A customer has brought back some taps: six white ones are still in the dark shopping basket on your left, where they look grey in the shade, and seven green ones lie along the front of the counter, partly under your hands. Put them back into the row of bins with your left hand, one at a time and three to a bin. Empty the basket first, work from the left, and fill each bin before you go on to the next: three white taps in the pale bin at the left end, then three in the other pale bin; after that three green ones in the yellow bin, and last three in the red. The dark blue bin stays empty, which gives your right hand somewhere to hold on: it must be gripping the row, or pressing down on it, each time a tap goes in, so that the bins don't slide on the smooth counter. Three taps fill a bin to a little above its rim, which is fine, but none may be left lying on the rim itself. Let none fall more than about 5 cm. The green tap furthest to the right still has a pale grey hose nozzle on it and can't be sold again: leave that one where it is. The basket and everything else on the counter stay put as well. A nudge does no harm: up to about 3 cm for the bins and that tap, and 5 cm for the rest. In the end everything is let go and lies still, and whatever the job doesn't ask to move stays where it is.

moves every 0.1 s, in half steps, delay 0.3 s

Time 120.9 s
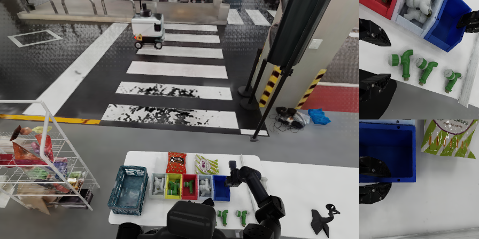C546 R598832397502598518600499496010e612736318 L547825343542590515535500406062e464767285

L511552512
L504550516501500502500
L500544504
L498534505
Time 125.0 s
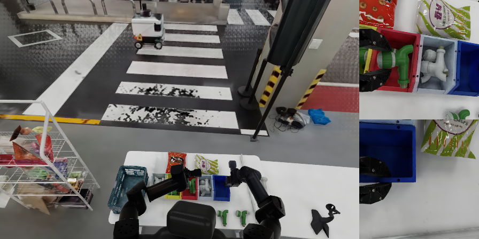C546 R598832397502598518600499496010e612736318 L520823395522597514508512401040e450742332

L500522500500500500514
L501506497500500500514
L500496500500500500512
L500494500500500500505e494490510
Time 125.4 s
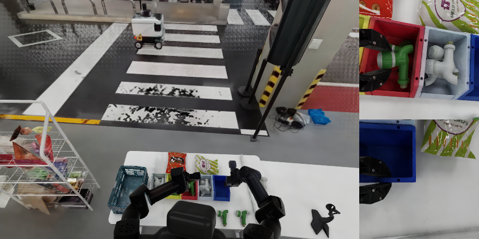C546 R598832397502598518600499496010e612736318 L519832395521597513508511401041e452745330

L499476498e486486512
L498456501
L503440498501500502522
L503432496501500502522
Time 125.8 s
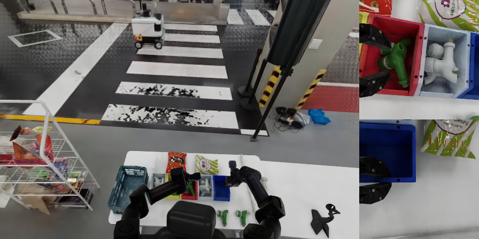C546 R598832397502598518600499496010e612736318 L519830394521597512509511401053e452744331

L522426490503500501516
L536426482501500502506
L548430475
L545432477503502501500
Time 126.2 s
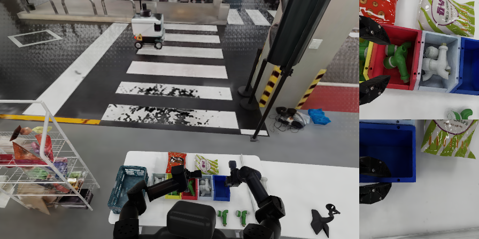C546 R598832397502598518600499496010e612736318 L520818392520597513510511401073e450740334

L524462486
L511486496
hold
hold
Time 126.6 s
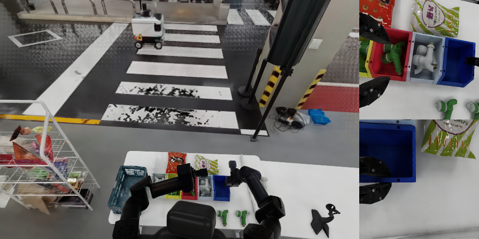C546 R598832397502598518600499496010e612736318 L528806388520597513509511401075e453737337

hold
L505506497e503502498
L525522484496506493500e505516488
L552544462493514483500e506534474
L571564442490518478500e504550459
L587570422489520472500e507560448
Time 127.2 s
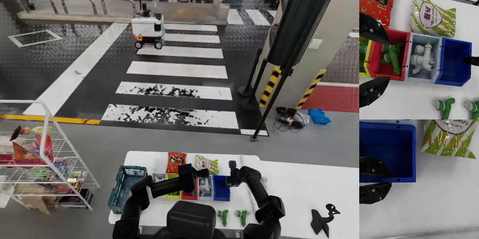C546 R598832397502598518600499496010e612736318 L530807387521597512507511401075e454738336

L596568410488518466500e506564437
L595562403487516461500e505562431
L589552402487512461500e505558426
L578538406488508463500e506550428
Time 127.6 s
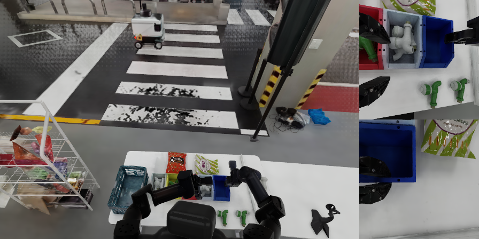C546 R598832397502598518600499496010e612736318 L548819374542591503494506400075e455748327

L566526417489504467500e506540437
L548516439491502475500e505528451
L527508462494500485500e503516469
L510504485499498494500e501508486
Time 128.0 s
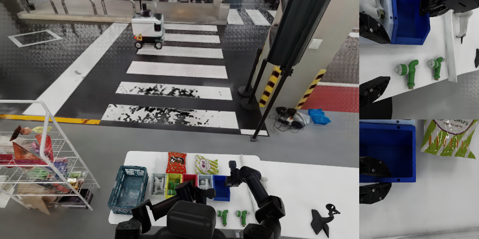C546 R598832397502598518600499496010e612736318 L565827356564577493488501401075e456757315

L503502496
hold
hold
hold
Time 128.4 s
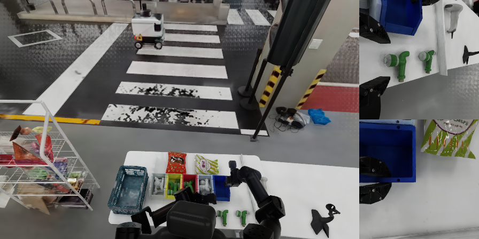C546 R598832397502598518600499496010e612736318 L568828351569572492488500401075e456760310

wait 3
L520516498500500500486
L538532495499500498486
L537550493500500500489
L524562498
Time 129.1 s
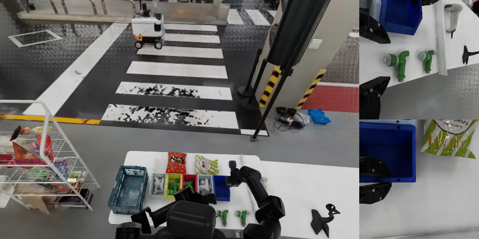C546 R598832397502598518600499496010e612736318 L569829351569572492488500401072e458760309

L509558500e528488517
L501546502e518488520
L495526507503502501463
L498508501500502500463
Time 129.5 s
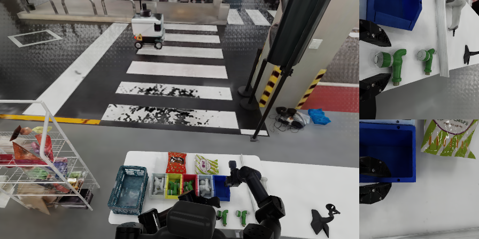C546 R598832397502598518600499496010e612736318 L576839349570571492489500401061e466760309

L499502503500500500472
L499500503500500500485
L499500503501500502485
L499500503501500502485
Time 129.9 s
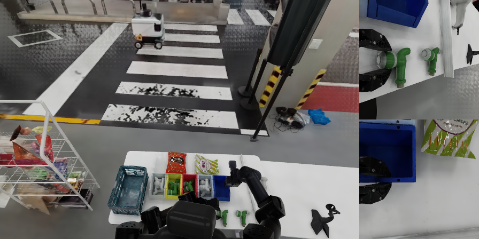C546 R598832397502598518600499496010e612736318 L576842349570571492488500401040e467758311

L499484503
L499468503
L498442505500498500490
L494426510500496500490
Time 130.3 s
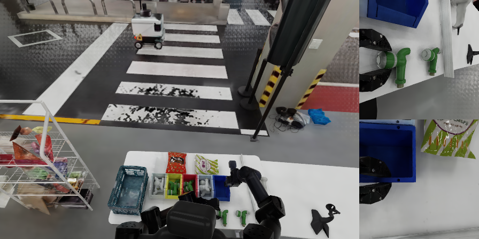C546 R598832397502598518600499496010e612736318 L575841350569572492488500401040e466758311

L487426518500496500490e462488526
L481434524501496502490e463484532
L484462520
L500484504
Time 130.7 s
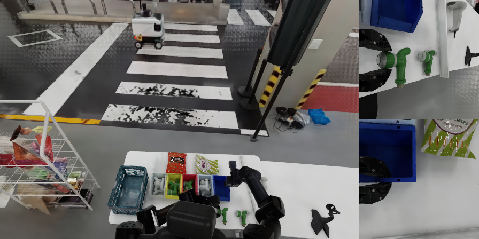C546 R598832397502598518600499496010e612736318 L573830351569572492491498400040e461758313

L502496499
L500498500
hold
L481492515502498499490
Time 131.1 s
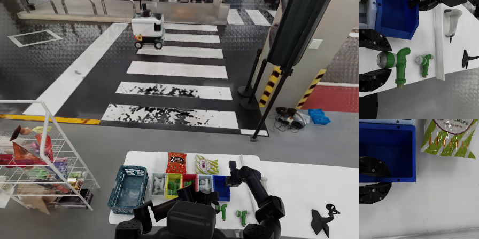C546 R598832397502598518600499496010e612736318 L571825353568573494492500400040e456756316

L461484533503496498490
L448482547505494497490
L448480547506494494490
L448480547504494495490
L448482545503494498490e455486509
L449482544505494497490
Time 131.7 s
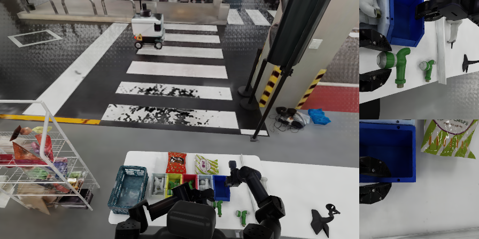C546 R598832397502598518600499496010e612736318 L562823361569572499495503400040e449756317

L448482550507494496490
L448484545505494497490
L448482545505494497490
L448480547505494497490
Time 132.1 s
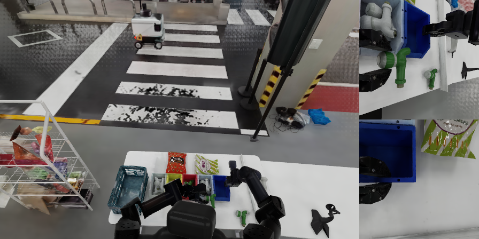C546 R598832397502598518600499496010e612736318 L551820370571571504500506400040e441754317

L447482548505494497490
L447482548505494497490
L447484548505494497490
L445488549505492497490
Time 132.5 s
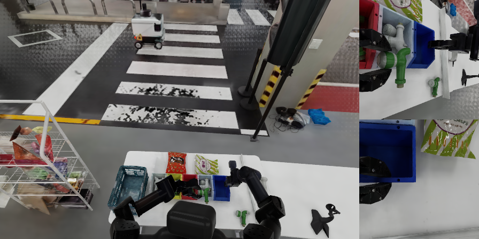C546 R598832397502598518600499496010e612736318 L540817379572569509504509400040e434751317

L443492550505492497490
L444504547503494498490
L443514546503494498490
L454534540503492498490
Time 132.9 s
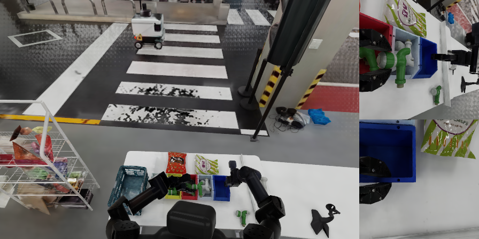C546 R598832397502598518600499496010e612736318 L529814389573567515509513401040e428749317

L464552529503492498490
L483558510
L491552500500496500490
L499526498500498500514
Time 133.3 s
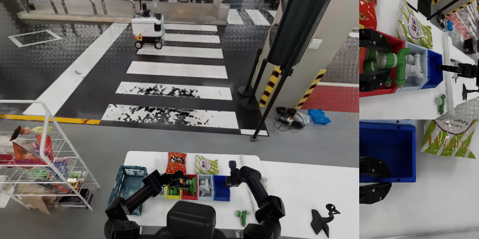C546 R598832397502598518600499496010e612736318 L520819397573565520513516402040e427749317

L498510497500500500514
L501498497500500500512
L499496498500500500505
L500476496500500500523
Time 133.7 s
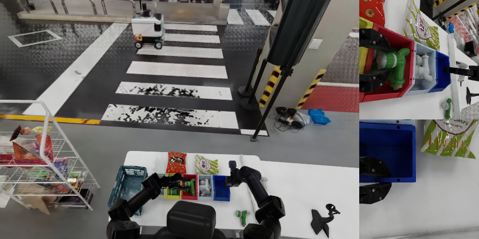C546 R598832397502598518600499496010e612736318 L520825397573565522515516402048e429751316

L500458491500500500522
L501438490498500505516
L503430489497500511506
L496416481499502514500
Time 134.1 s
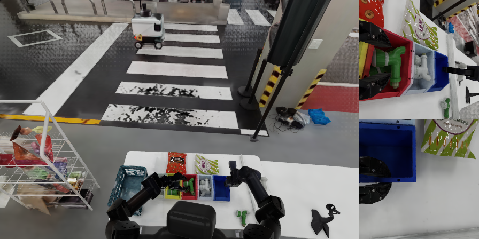C546 R598832397502598518600499496010e612736318 L519821396573565522515516402069e427749316

L483414470500502516500
L477422463500502516500
L478426457499502514500
L488456475499500507500
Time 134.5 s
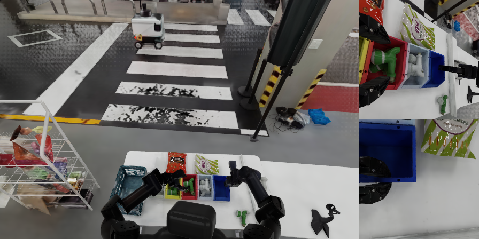C546 R598832397502598518600499496010e612736318 L517807392565573520514514402074e421745317

L499480494
hold
hold
hold
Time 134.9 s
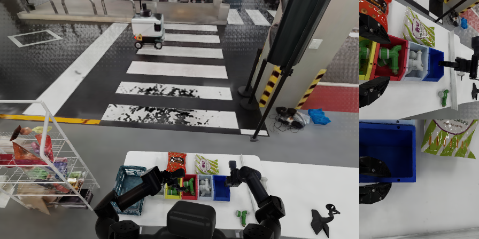C546 R598832397502598518600499496010e612736318 L514798387560577519513515402074e416741317

R499500498500500500535
R499500498500500500535
R500496500500500500529
R500490504500500500512
R500470504500500500528
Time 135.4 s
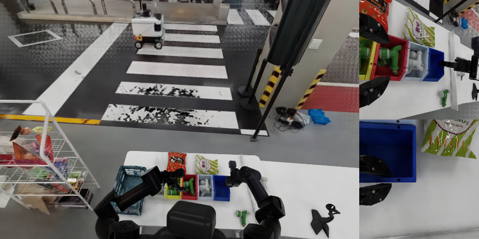C546 R598833396502598517600499496033e612736318 L514798387560577519513515402074e416741317

R501452506501500502526
R505426504503500501519
R507410501502502499507
R503406489
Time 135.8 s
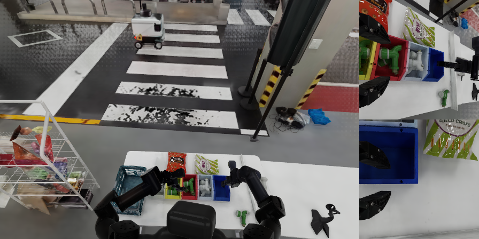C546 R596829396501599516600500497062e614735317 L514798387560577519513515402074e416741317

R504410475
R507424471e546478467
R505436472e545472470
R507466484
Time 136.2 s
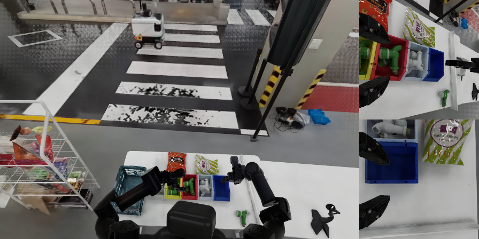C546 R597811393501599516600499496069e619732315 L514798387560577519513515402074e416741317

R503488498
R503498501
R504496503
R504496503
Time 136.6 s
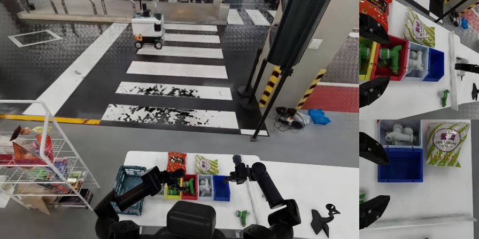C546 R597803389501599517600500496069e624729311 L514798387560577519513515402074e416741317

R504496503
R504498503
R503498501
hold
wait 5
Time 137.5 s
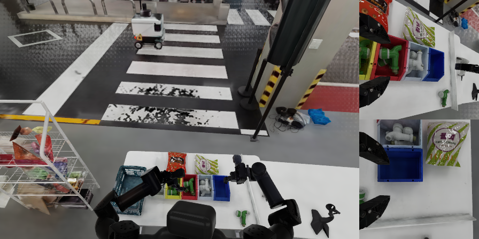C546 R597803389501599517600499496069e624729311 L514798387560577519513515402074e416741317

hold
hold
hold
hold
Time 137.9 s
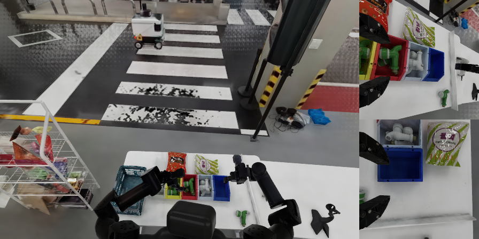C546 R597803389502599517600499496069e624729311 L514798387560577519513515402074e416741317

hold
hold
hold
hold
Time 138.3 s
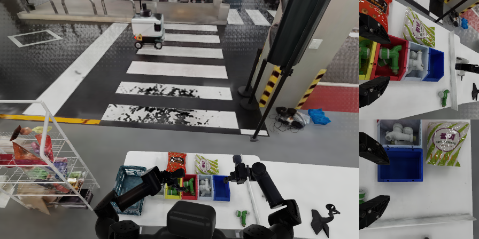C546 R597803389501599517600499496069e624729311 L514798387560577519513515402074e416741317

done
